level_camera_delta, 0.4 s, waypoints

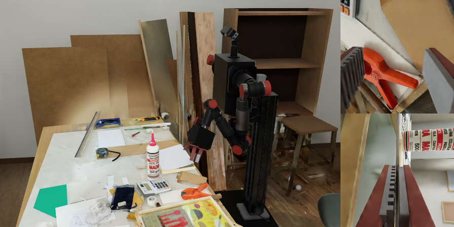R 90 804 1600, -52 16 -84, -14 -99 -9, 2. L 122 738 1362, -32 84 -44, 64 53 55, 40. Camera 849, 0 34 94, 100 0 0

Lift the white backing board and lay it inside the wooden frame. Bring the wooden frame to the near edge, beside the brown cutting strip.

R499503499498501500498 L500500500500500500499
